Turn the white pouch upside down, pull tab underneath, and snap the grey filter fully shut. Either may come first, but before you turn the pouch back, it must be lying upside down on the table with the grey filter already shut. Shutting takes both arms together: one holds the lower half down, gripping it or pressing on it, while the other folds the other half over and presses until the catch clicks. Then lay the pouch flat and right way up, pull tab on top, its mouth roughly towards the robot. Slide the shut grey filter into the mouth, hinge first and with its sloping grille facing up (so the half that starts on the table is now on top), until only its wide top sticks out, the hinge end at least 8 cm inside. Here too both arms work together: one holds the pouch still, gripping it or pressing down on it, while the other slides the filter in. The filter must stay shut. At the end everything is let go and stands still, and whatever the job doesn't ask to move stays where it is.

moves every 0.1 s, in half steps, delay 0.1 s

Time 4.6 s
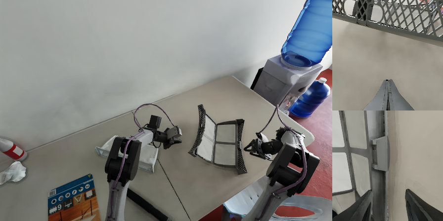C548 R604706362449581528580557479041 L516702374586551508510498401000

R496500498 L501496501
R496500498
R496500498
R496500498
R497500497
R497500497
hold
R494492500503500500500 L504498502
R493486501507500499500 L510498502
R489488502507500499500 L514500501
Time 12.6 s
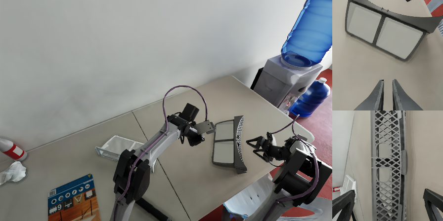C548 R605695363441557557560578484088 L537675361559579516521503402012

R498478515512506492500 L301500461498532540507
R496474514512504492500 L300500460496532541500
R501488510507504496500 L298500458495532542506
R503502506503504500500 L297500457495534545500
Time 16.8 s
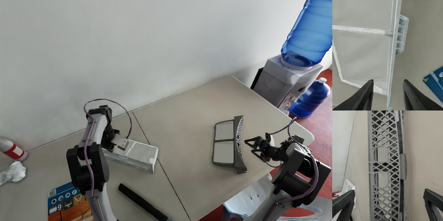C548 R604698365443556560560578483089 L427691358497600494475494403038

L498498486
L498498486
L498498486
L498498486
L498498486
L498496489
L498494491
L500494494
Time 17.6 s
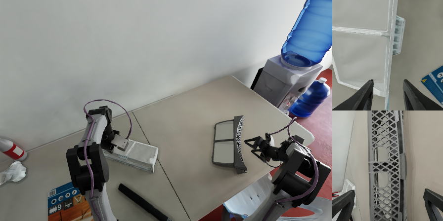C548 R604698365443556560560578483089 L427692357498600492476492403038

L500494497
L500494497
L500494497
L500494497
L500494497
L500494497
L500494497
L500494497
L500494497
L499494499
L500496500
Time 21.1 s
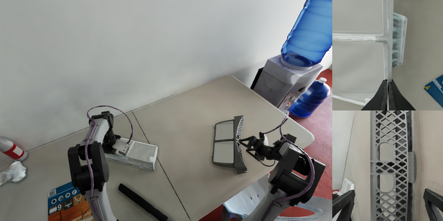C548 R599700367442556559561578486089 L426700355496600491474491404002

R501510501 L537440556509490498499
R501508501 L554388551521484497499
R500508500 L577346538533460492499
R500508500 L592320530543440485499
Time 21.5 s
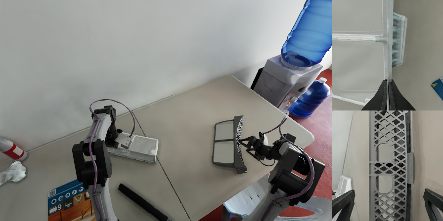C548 R599700367443557559562577485089 L429695364496600495479494402002

R500508500 L596320526551418476499
R500508500 L598326528557406468499
R500508500 L595348533559400458499
R500508500 L594366539559398452499
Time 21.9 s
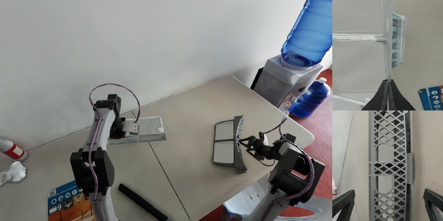C548 R599700367443557559562577485089 L442675367501599515514514402002

R500506500 L592384546558398445499
R500506500 L589390554561400440499
R500506500 L586390560565402431499
R500506500 L583386565568404426499
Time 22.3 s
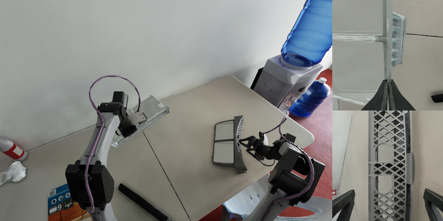C548 R599700367443557559562577485089 L454666369507593535561524424002

R500506500 L583380571571408420499
R500506500 L582376577572410416499
R500504500 L579376576573416410499
L575372578574418406499
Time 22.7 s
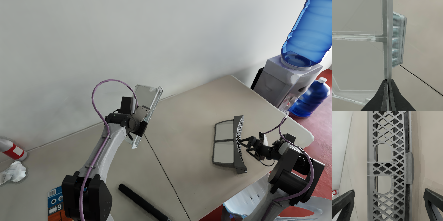C548 R599701367443557559562577485089 L467663372514582556592510463002

L572372578575422401499
L571366579578426395499
L572382580575432392499
L572398583572438389499
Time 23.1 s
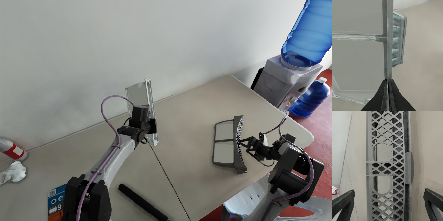C548 R599701367443557558562577485089 L478664378517565574597476499002

L572402580573444386499
L574412579573450384499
L574418571572458379499
L574412565576464375499
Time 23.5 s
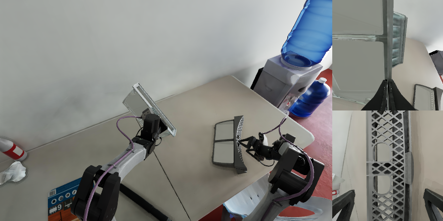C548 R599701367443557558562577485089 L490669386519542589574435515002

L573414561578472371499
L572418553581478371499
L560426540571486390499
L552436528563492411499
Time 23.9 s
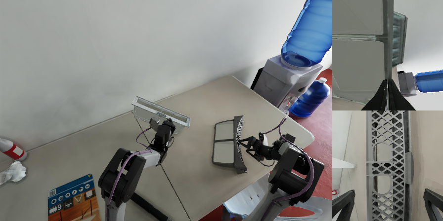C548 R599701367443557558562577485089 L502677394519514597531405508002

L534442517550496439499
L522448510542498457499
L511454503536498471499
L510466505531498480499
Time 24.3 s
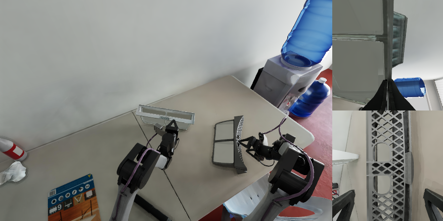C548 R599701367443557558562577485089 L506683397517498599506400497002

L511472503526498484499
L513480502522500488499
L513484502517500492499
L513490502514500495499
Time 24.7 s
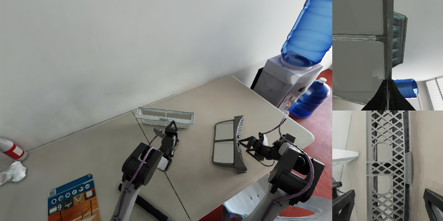C548 R599701367443557558562577485089 L506685397515490598500400490002

L514486504514500498499
L514484504511500498499
L515484502509500498499
L513484502507500499499
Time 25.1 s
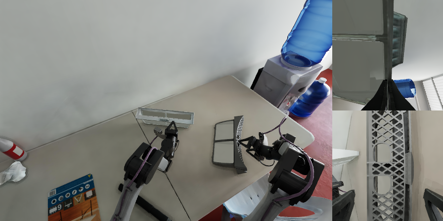C548 R599701367443557559562577485089 L506686397515487598499401487002

L515482502507502499499
L515484502507502499499
L514484501507500499499
L513484502507500499499
L513484502507500499499
L514484504507502499499
L515482502507502499499
L513484502507500499499
L513484502507500499499
L510468493506502497514
L508452485506504497511
L506450476503506497519
L507438472503508495511
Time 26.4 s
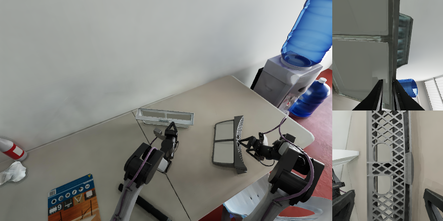C548 R599701367443557558562577485089 L505688396515490598500400490015

L510436475502508493516
L511442477500506492510
L514450477499506493512
L514456477496506493507
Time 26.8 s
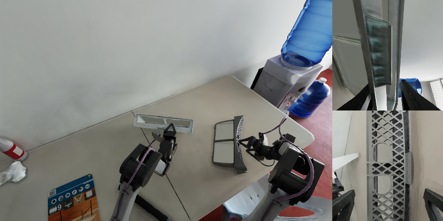C548 R599701367443557558562577485089 L503689392516498599502400497034

L515464478493504495506
L514468479492504494500
L514472482490502495500
L515478484488502495500
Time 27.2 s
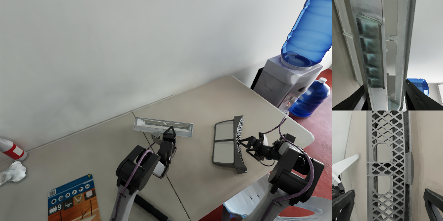C548 R599701367443557558562577485089 L503692388517509598504400508041

L515482487486502496500
L515486489485502495500
L515488492483502496500
L516490494480502496500
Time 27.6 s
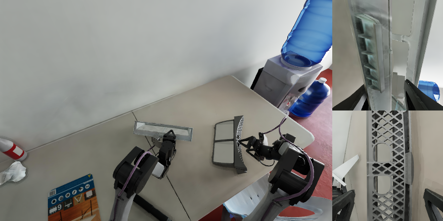C548 R599701367443557558562577485089 L503698385517522596506403522041

L516490497479502497500
L517488501479502497500
L520480504480502496500
L521470508482502495500
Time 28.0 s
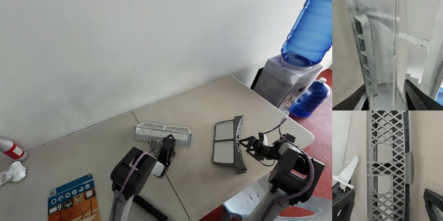C548 R599701367443557558562577485089 L502707382516540590510409539041

R499492501501500499500 L520460501485502495500
R496484504504500496500 L517452495485500495500
R493480507506500495500 L515446487488500495500
R491478508507502493500 L514440485488500495500
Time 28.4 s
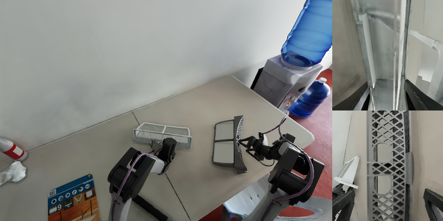C548 R598701368442557558562577485089 L501710379515555583512416553041

R491482505506502492500 L515432478496500493500
R490484504506502492500 L516428473502502493500
R491486502506502492500 L512424468512502492500
R491486502507502493500 L501430462516502494500
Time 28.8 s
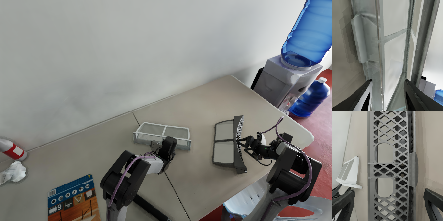C548 R596702368443558558562577485089 L501706374515560579511420559041

R491488502507502493500 L484426474523500493500
R493486504507502493500 L474410492532498490500
R491486505507502493500 L462390515540498488500
R491484505507502493500 L452378530546498488500
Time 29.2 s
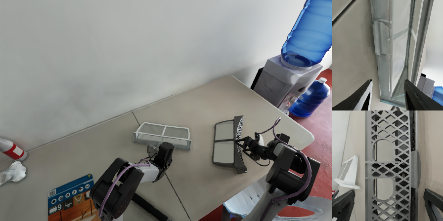C548 R595703369443558558563577485089 L497703365516558580512419557041

R496482504506502495500 L455386543543500488500
R498480504506502495500 L469398544540502491500
R500496500503502497500 L495438545529506493500
R499514496499502501500 L510470544519506497500
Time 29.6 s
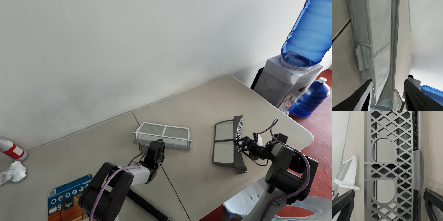C548 R594704369443558559563576485089 L488695369515548587508412547041

R497514494 L515484538513506499500
R497514494 L517486533510504499500
R497514494 L515464529514502498500
R497512494 L514450530517502495500
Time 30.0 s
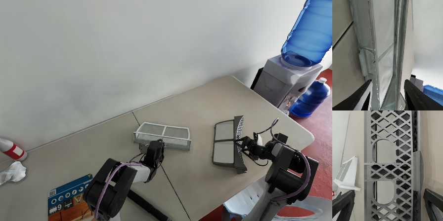C548 R594704369443558559563576485089 L487700371516549586510413548041

R496512493 L514450530517502495500
R497512494 L513452529517502495500
R497512494 L513452529517502495500
R497510494 L513452529517502495500
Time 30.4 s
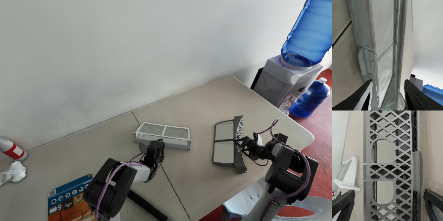C548 R594704369443558559563577485089 L488699371516549586510413548041

R496512493 L511452528517500495500
R497510494 L511454528517500495500
R496510493 L511454528516500497500
R497510494 L511454528516500497500
R497510494 L511456528516500497500
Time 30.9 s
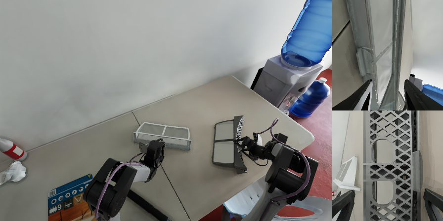C548 R594704369443558559563577485089 L488699371516548586509413548041

R497510494 L511454528516500497500
R496510493 L511456528516500497500
R497510494 L511456528516500497500
R497510494 L510456526516500497500
R499508496 L511454528516500497500
R499508496 L511454528516500497500
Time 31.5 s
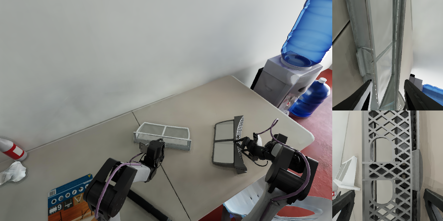C548 R594705369443558559562577485089 L488699371516549586509413548041

R499508496 L511456528516500497500
R499508496 L510456526516500497500
R499506496 L510456526516500497500
R500504497 L510454526516500497500
L510454526516500497500
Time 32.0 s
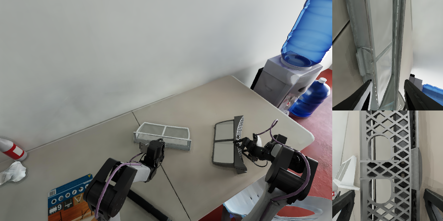C548 R593706369443558559562577484089 L488699371516548586509413548041

L510456526516500497500
R500500500 L500500500500500500500
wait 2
L503492506
L505486509
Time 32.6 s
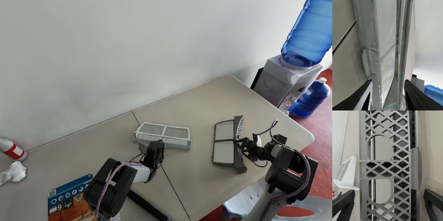C548 R593706369443558559562577484089 L487701370516550585510414549041

L504486510
L504486510
L504486510
L504484510
L504484510
L504484510
L504484510
L504484510
L504484510
L504484510
L505486509
L504488507
L501492504
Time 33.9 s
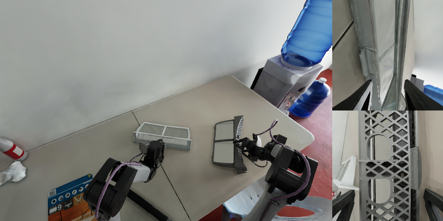C548 R593706369443558559562577484089 L488700371516550585510413549041

L503494503
L503492503
L503494503
L503494503
L503494503
L503494503
L503494503
L501494501
L501494501
hold
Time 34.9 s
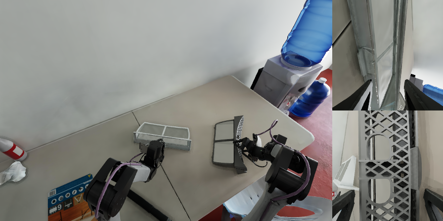C548 R593706369443558559562577484089 L488699371516549586510413548041

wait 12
R499502501 L502496514504500499500
R494506503 L504494529510500499500
R493510504501500499500 L508494539511500498500
R491512505 L505504541513500499500
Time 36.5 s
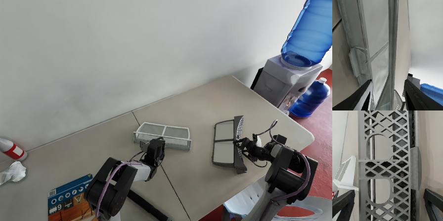C548 R593706369443558559562577484089 L489697374517546587508411545041

R494510505 L502512538508500500500
R498504504 L501514537507500502500
R503502503501500499460 L501516534
R501502501501500499460 L501520531
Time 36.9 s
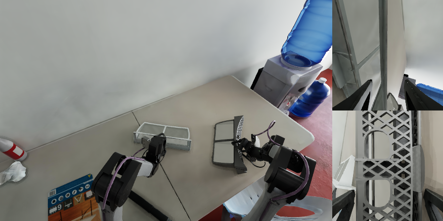C548 R592707369444558559563576485083 L490697380517541590507409540041

R501502501500500500460 L500526530
R501502501500500500460 L500530527
R501496501501500504460 L499528517
R501492501502500509490 L498522507
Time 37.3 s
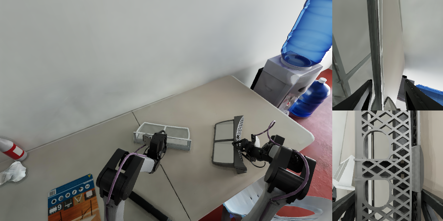C548 R592707369444558559563576485078 L491698384517539590506408539041

R501486501505500514490 L499520501497502503460
R500480503505500520490 L497518500497502503460
R497476503506498524490 L497518500497502503480
R496470504508498527490 L499514501
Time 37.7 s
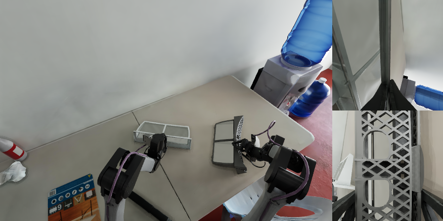C548 R592707369443557559562577485078 L491700385516540590507408540003

R497472505507498523490 L497510503
R497474505507498520490 L497508503
R498476507506498516490 L500448503505504503498
R500478508508498515490 L500388503508504503498
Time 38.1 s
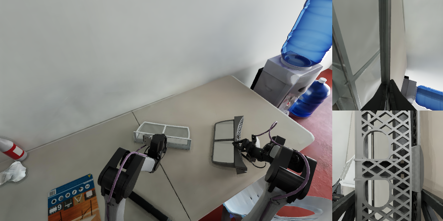C548 R591706368440554559557580485078 L491700385516541590507409541003

R501478507508498515490 L500334500520512528498
R501480507506498513490 L503292503534520550498
R501480507508498512490 L504310502541528579498
R501480507508498512490 L499356496537528601498
